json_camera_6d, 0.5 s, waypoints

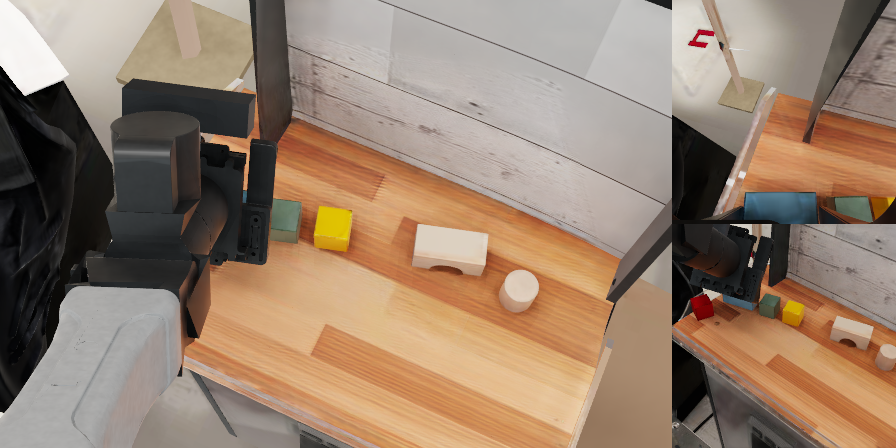R -104 -10 820, 12 -41 91, 99 14 -6, 65. Camera 780, 0 -38 -93
{"arm": {"position": [-0.104, -0.010, 0.820], "rotation": [0.099, -0.903, -0.418, 0.988, 0.138, -0.065], "gripper": 0.065}}

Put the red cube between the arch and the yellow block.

{"arm": {"position": [-0.114, 0.002, 0.768], "rotation": [-0.104, -0.911, -0.398, 0.989, -0.136, 0.052], "gripper": 0.048}}
